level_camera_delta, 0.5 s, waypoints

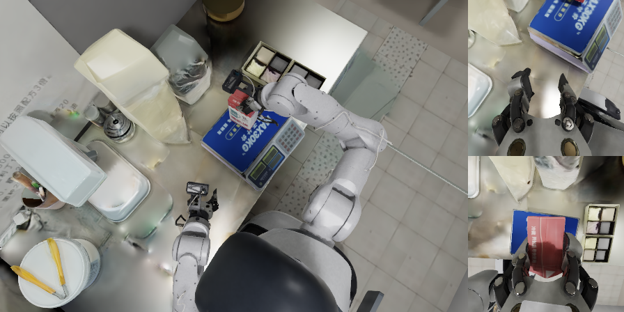R 29 901 396, -48 83 29, 52 -1 86, 60. L -100 1009 96, 9 64 76, 99 0 -12, 51. Camera 1214, 0 98 22, 100 0 0

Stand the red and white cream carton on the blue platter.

R503521488500500499540 L500500500500500500499
